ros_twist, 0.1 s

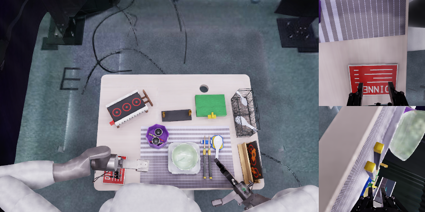R 258 -300 33, 82 52 -24, 1 40 91, 15. L 221 148 81, -1 -7 -100, -100 6 0, 49. Camera 74 -17 1281, 35 -1 -94, -1 -100 1

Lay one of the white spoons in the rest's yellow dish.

right_twist: {linear: {x: -0.037, y: -0.003, z: 0.011}, angular: {x: 0.02, y: 0.42, z: -0.04}}
right_gripper: {position: 0.016}
left_twist: {linear: {x: 0.000, y: 0.000, z: 0.000}, angular: {x: 0.00, y: 0.00, z: 0.00}}
left_gripper: {position: 0.050}
